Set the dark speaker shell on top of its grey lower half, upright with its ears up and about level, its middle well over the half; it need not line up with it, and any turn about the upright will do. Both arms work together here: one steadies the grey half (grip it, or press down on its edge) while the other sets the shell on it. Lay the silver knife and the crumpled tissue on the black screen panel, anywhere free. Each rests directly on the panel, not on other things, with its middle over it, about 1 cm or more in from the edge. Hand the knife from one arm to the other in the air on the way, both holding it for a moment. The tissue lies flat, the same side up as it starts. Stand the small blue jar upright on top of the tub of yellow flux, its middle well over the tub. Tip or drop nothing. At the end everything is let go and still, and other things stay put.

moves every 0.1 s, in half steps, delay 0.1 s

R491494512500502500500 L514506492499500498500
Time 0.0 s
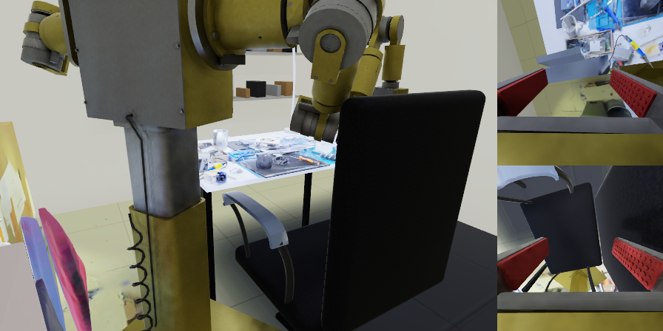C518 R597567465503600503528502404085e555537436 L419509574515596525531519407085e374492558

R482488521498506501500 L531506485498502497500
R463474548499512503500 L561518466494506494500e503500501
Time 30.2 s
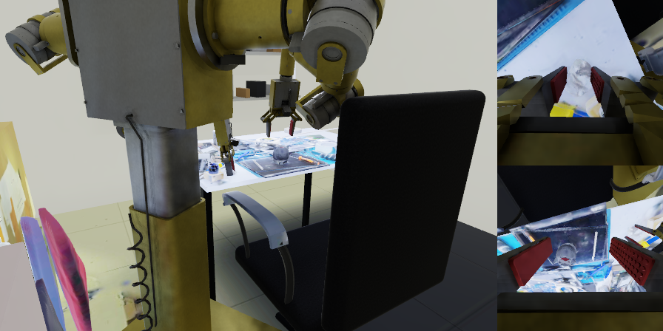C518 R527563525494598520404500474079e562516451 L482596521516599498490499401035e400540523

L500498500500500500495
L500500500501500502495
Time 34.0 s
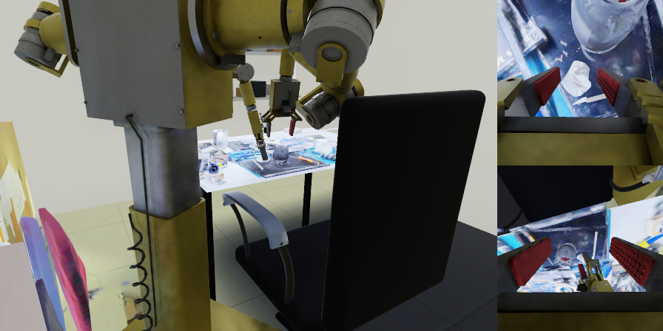C518 R527563525494598520404500474079e562516451 L515592558527596500503499400055e421507530

L478430498
L475424496
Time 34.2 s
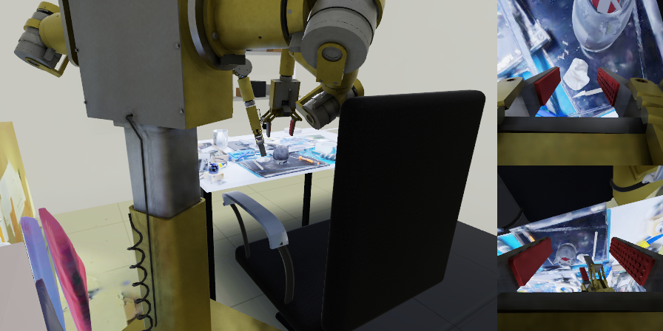C518 R527563525494598520404500474079e562516451 L513586558527596500503499400055e419507532

L474422490
L481444490e477488524
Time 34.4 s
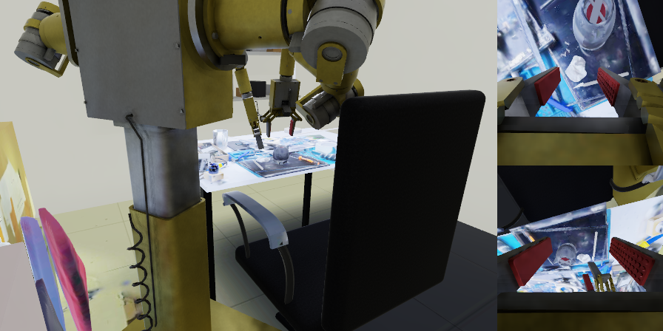C518 R527563525494598520404500474079e562516451 L510578557527596500503499400055e416507535

L490466494e485488518
L494484501
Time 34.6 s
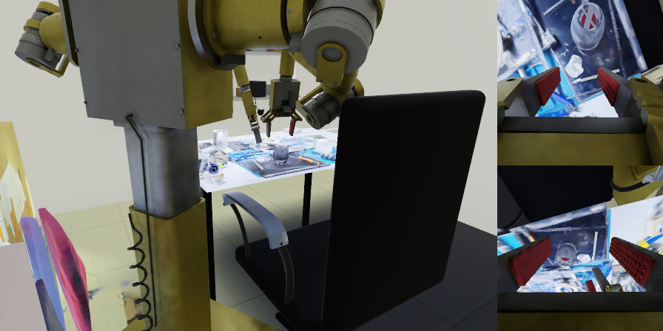C518 R527563525494598520404500474079e562516451 L509573556527596500503499400055e414506537

L498496501
hold
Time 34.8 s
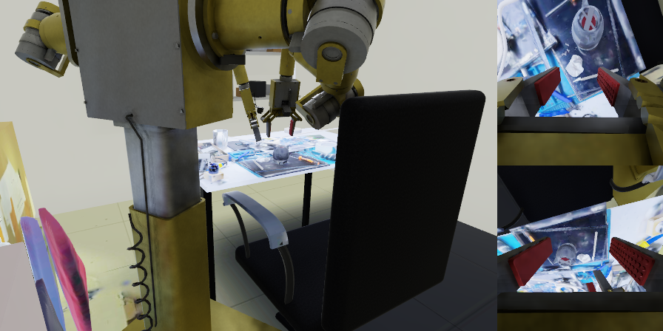C518 R527563525494598520404500474079e562516451 L509572556527596500503499400055e414505538

hold
hold
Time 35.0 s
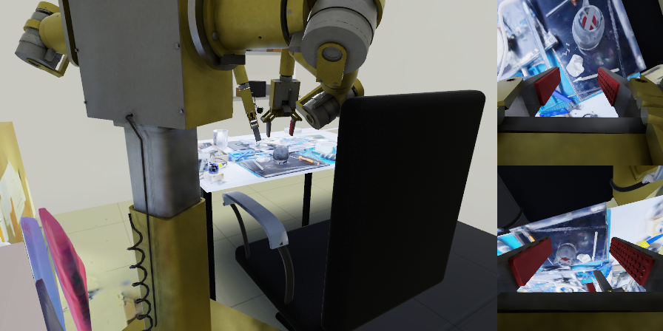C518 R527563525494598520404500474079e562516451 L508572556527596500503499400055e414505538

hold
hold
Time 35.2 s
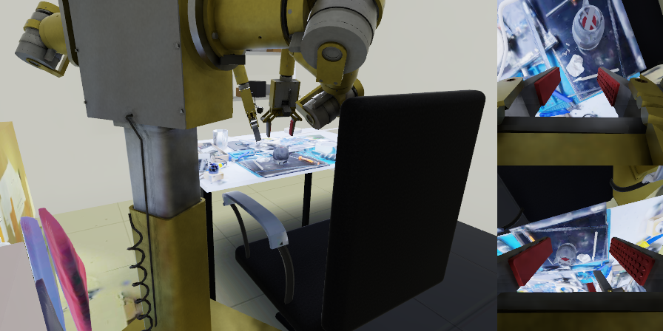C518 R527563525494598520404500474079e562516451 L508572556527596500503499400055e414505538

hold
hold
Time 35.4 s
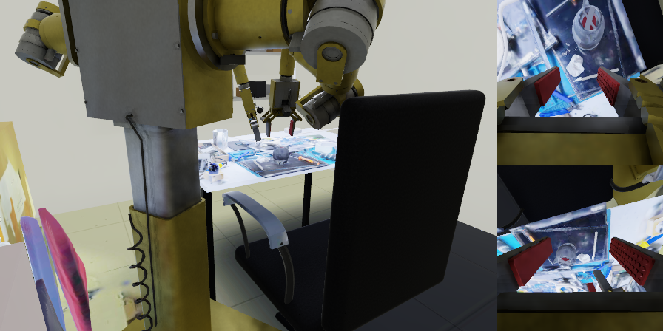C518 R527563525494598520404500474079e562516451 L508572556527596500503499400055e414505538

hold
hold
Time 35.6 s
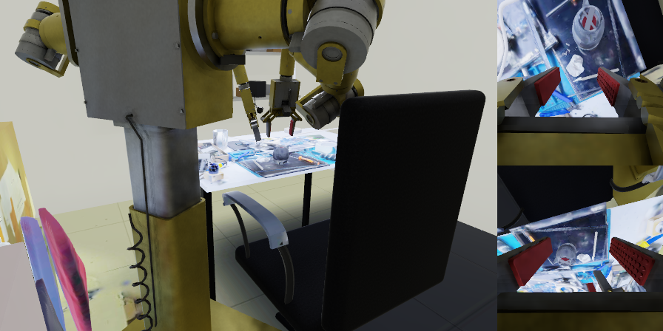C518 R527563525494598520404500474079e562516451 L508572556527596500503499400055e414505538

hold
hold
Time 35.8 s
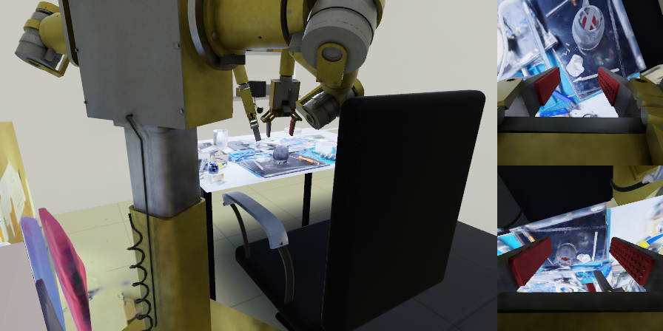C518 R527563525494598520404500474079e562516451 L508572556527596500503499400055e414505538

hold
hold
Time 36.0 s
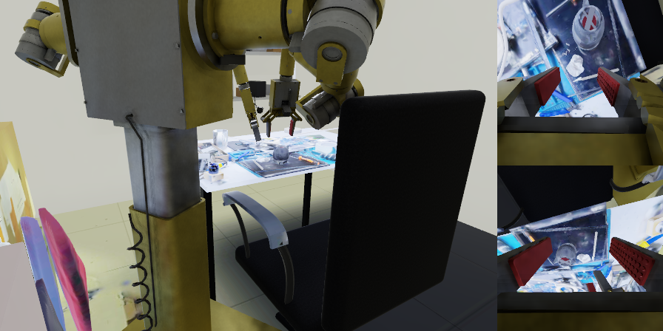C518 R527563525494598520404500474079e562516451 L508572556527596500503499400055e414505538

done
